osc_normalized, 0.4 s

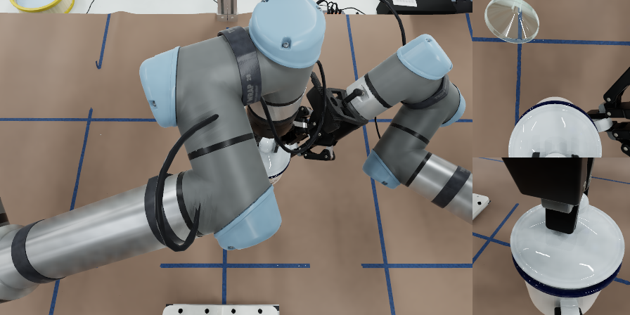R 443 -156 151, -21 61 -77, 95 33 0, 15. L 420 -93 237, 0 -2 -100, -2 -100 2, 30. Camera 189 -29 785, 35 -1 -94, -1 -100 1

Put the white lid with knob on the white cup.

[0.000, 0.000, 0.000, 0.000, 0.000, 0.000, 1.00, 0.002, 0.002, 0.003, -0.006, 0.007, -0.003, -0.23]
